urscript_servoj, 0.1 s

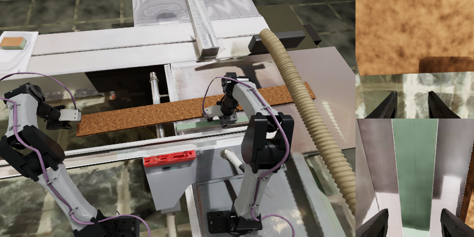R joints -2 129 102 -70 1 -97, 399 -249 43, -12 0 -99, 99 7 -12, 50. L joints 31 150 133 -77 7 115, 429 457 17, 1 -14 -99, -99 -10 1, 30. Camera 93 -6 760, 42 -5 -91, -6 -100 3
servoj([-0.0376, 2.2454, 1.7726, -1.2226, 0.0132, -1.6871]) # right
rq_move(113) # right
servoj([0.5334, 2.6148, 2.3295, -1.3520, 0.1236, 1.9988]) # left
rq_move(169) # left

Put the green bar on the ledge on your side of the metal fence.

servoj([-0.0378, 2.2528, 1.7300, -1.1658, 0.0128, -1.6866]) # right
servoj([0.5233, 2.6274, 2.3066, -1.3183, 0.1236, 1.9925]) # left
rq_move(170) # left
